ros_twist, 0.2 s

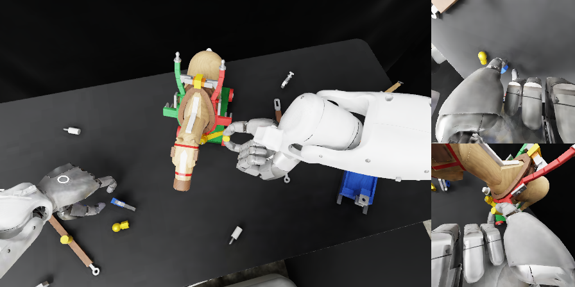R 469 -31 169, 51 81 -28, 51 -1 86, 13, tips -37 -89 191, -35 -109 191, -18 -80 94, 2 -81 88, 23 -81 82. L 426 282 29, -7 -14 -99, 83 -55 2, 27, tips -40 82 194, -39 116 194, -17 77 97, 3 78 91, 24 78 85. Camera 265 36 727, 33 -7 -94, -21 -98 0

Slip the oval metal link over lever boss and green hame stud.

right_twist: {linear: {x: 0.000, y: 0.000, z: 0.000}, angular: {x: 0.00, y: 0.00, z: 0.00}}
right_gripper: {position: 0.000}
right_thumb: {thumb_x: 0.000, thumb_y: 0.000, thumb_z: 0.000}
right_index: {index_x: 0.000, index_y: 0.000, index_z: 0.000}
right_middle: {middle_x: 0.000, middle_y: 0.000, middle_z: 0.000}
right_ring: {ring_x: 0.000, ring_y: 0.000, ring_z: 0.000}
right_little: {little_x: 0.000, little_y: 0.000, little_z: 0.000}
left_twist: {linear: {x: -0.037, y: -0.053, z: -0.043}, angular: {x: -0.03, y: 0.00, z: 0.00}}
left_gripper: {position: 0.020}
left_thumb: {thumb_x: 0.000, thumb_y: 0.000, thumb_z: 0.000}
left_index: {index_x: 0.000, index_y: 0.000, index_z: 0.000}
left_middle: {middle_x: 0.000, middle_y: 0.000, middle_z: 0.000}
left_ring: {ring_x: 0.000, ring_y: 0.000, ring_z: 0.000}
left_little: {little_x: 0.000, little_y: 0.000, little_z: 0.000}
